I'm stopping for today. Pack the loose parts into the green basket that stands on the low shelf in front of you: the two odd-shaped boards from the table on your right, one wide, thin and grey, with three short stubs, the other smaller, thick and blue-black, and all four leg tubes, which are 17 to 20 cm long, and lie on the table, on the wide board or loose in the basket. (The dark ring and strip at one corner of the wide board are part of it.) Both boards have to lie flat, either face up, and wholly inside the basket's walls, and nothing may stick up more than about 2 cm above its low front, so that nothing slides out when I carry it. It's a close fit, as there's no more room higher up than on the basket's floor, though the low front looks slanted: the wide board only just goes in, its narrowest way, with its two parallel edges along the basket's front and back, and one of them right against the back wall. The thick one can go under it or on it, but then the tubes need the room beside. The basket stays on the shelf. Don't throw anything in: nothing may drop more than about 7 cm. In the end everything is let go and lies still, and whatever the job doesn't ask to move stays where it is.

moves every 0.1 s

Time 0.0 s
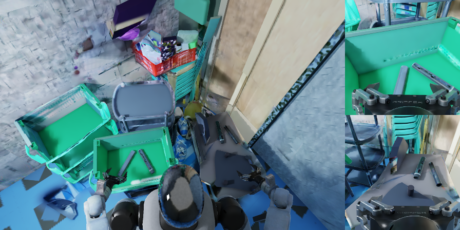C557 R615812355467558574592501540104e603769219 L421812352518559579598499479104e438773206

R498503512499501500460 L499490499
R496506523497503499460 L499480498
R491509541495504498465 L497462497e479481492
R487511554494505498485 L495450495e471475491
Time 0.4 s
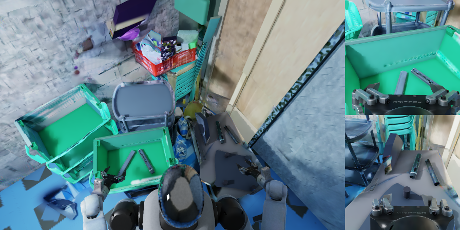C557 R614815367472563572594502534063e610771228 L420801351519558579598497479104e433769205

R484512564494506498500e537509555 L478454485499508503500
R485514567494507498500e566466561 L463461479498514503500
R485517565492506497500 L442479474497515504500e447449497
R488523563490506496500e559449587 L438492473497517504500e448447501
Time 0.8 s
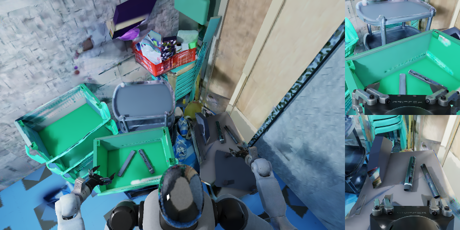C557 R609820395481570569597503524061e632762253 L408787343534560573591500458104e415755204

R489522563491506496500 L440502472495515503500
R492519564492507496500 L446501476496513502500
R490516567492507497500e503483592 L456501481498511502500
R492515571492508496500e493481596 L463501485498509501500
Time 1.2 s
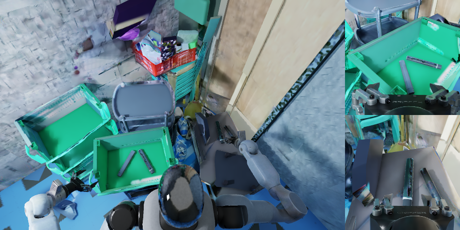C557 R604828418488578561599503515061e639754287 L390787335546564562580500440104e401743209

R495521568492507496500e485481593 L473500489498506501500e479472509
R496527566491507495500e476484590 L479499492499504501500e483469506
R503532548492505495500e475493567 L489502494
R506532528495502496500 L495502498
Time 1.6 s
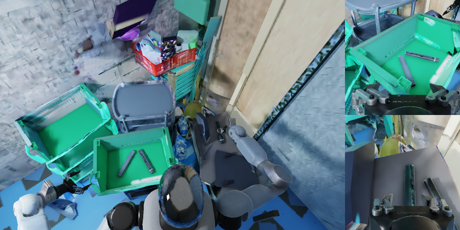C557 R599837437494584554600502509061e633751314 L383787332549565558577500436104e396735212

R511529508496502498500 L500500500e497484500
R504523503497501499500 Le496480500
R503510502e497494509 L500501498
R501504500e500492506
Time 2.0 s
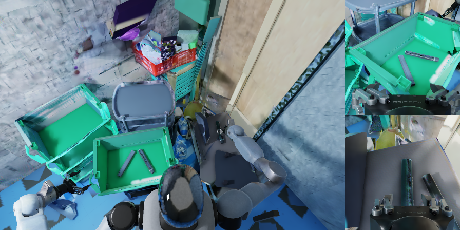C557 R602847439496586550600500507061e630752319 L383788332549565558577500436104e395731211

R502499501
hold
hold
hold
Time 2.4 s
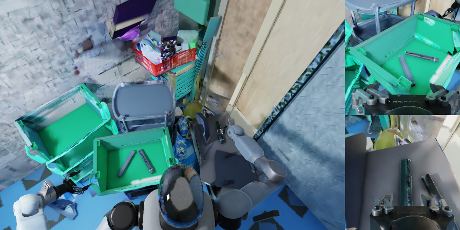C557 R602846440497586550600500507061e630751320 L383787332549565558577500436104e395731211

hold
hold
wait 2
R500509503
R500518505
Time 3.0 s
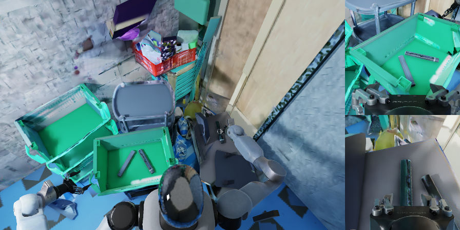C557 R602848441496586551600500507061e629752321 L383787332549565558577500436104e395730211

R500525505499499500500
R502528505e489502514
R503523505e491499513
R503516505
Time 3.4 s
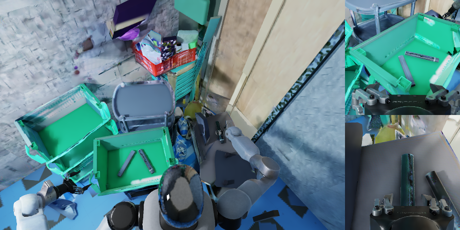C557 R602858443496587550600500508061e625753326 L383787332549565558577500436104e395730211

R502507503500500500460
R501503501500499500460
R502500500500499500460
R502500500500500500468
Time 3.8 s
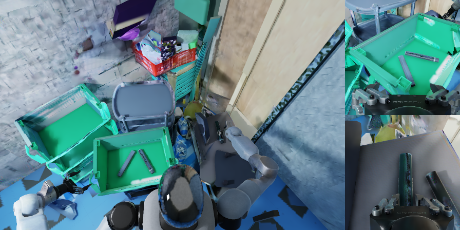C557 R602859443495587550600500509033e624754326 L383787332549565558577500436104e395730211

R501500500500500500468
R501500500500500500468
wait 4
R500487496501500500490
R500475493502499500490
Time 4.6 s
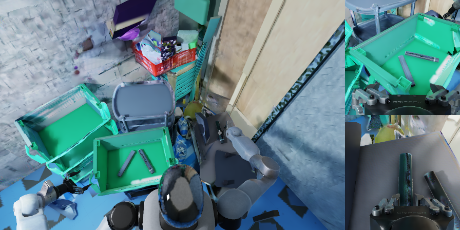C557 R603856442496586550600500508033e626752324 L383787332549565558577500436104e395730211

R499455489503498501490
R495442486504498501490
R494431485505498501490
R490430482505497502490
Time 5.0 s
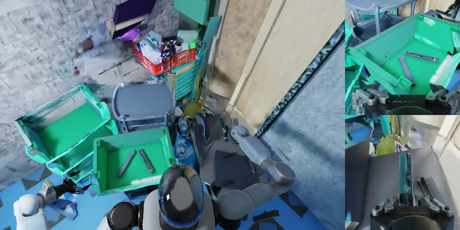C557 R604833436495584555600500510033e636742313 L383787332549565558577500436104e395730211

R486429479505496501490e521467470
R483431476505496501490e518469471
R467440471504495501490
R458449466503495501490
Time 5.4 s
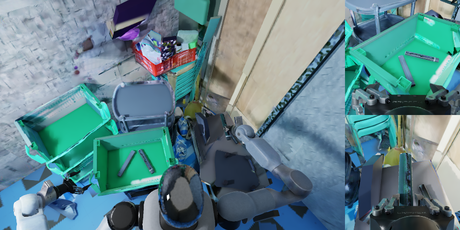C557 R597808426492580559599500513033e643732302 L383787332549565558577500436104e395730211

R443462462503493501490
R439472461503494501490
R433481459502494501490
R433484460502494501490
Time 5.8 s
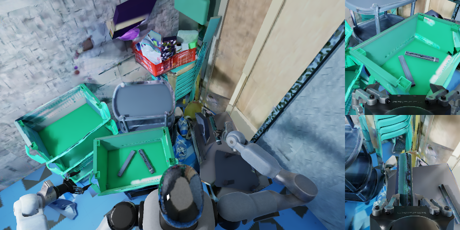C557 R578798413489578561598500518033e644729298 L383787332549565558577500436104e395730211

R433485460501493501490
R433485460501493501490
R433486463502494500490
R431488464501494500490
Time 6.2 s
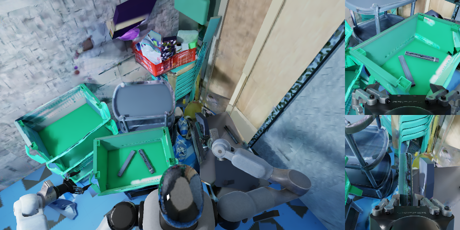C557 R549792398484577562597500525033e640733308 L383787332549565558577500436104e395730211

R428491468500493500490
R429492473500493500490
R428496478499493499490
R428498483499493499490
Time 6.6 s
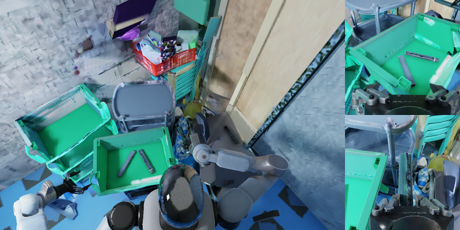C557 R524790389480578560595499532033e628740328 L383787332549565558577500436104e395730211

R427499487499493499490
R429500488499493498490e434495555
R429501489499494497490e431487548
R432502491499494497490
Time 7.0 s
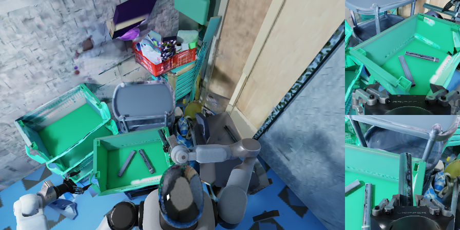C557 R490790384476579556590497543033e598741353 L383787332549565558577500436104e395730211

R436517492498494497490
R442531494497496496490e439495520
R463553497497498495490e457499511
R483565503498499495490
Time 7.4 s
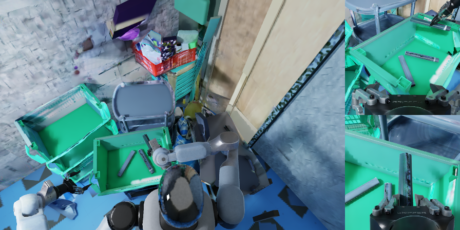C557 R469804382476582552587495548033e577742361 L383787332549565558577500436104e395730211

R499574503496500494490
R502572501496501495490
R504563502497501496490
R504556500497501496490
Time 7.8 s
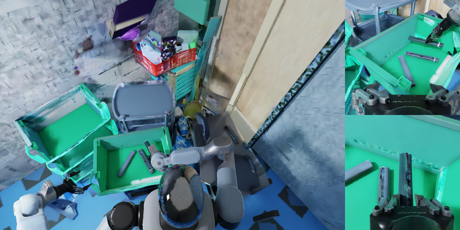C557 R470831383481585549587492548033e573751358 L383787332549565558577500436104e395730211

R503543501
R501536500
R501528499
R501522498
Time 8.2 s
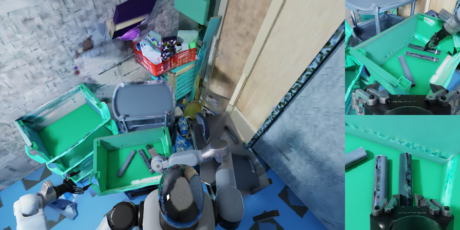C557 R470844384482586548587491548033e572757356 L383787332549565558577500436104e395730211

R500512499500500500515
R500504499500500500515
R499501499500499500513
R499500499499499500505
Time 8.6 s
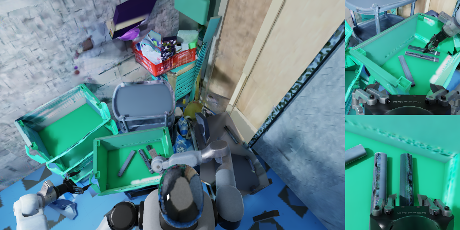C557 R470846384482586548587492548045e571758356 L383787332549565558577500436104e395730211

hold
hold
hold
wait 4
R501488499
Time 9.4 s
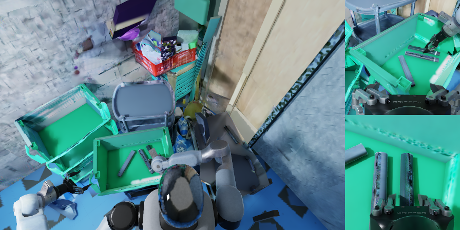C557 R470845384482586547587492548046e572757356 L383787332549565558577500436104e395730211

R501476497
R498454497502500502500
R497441496502500503500
R495431498503499505500
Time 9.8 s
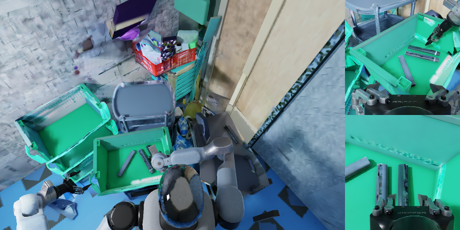C557 R471827383481585549588493547046e575750358 L383787332549565558577500436104e395730211

R494428500504498507500
R503428502504499508500
R511430503504499508500
R534447507504500506514
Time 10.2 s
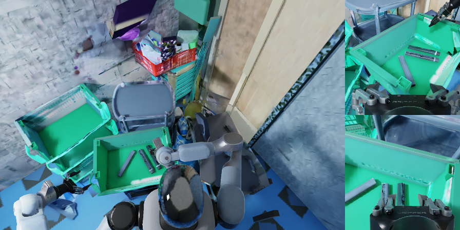C557 R475799385472580553588499547048e586740358 L383787332549565558577500436104e395730211

R552464509504500504514e564470483
R564485509502500502510e573476471
R566496508502500501500
R569504508
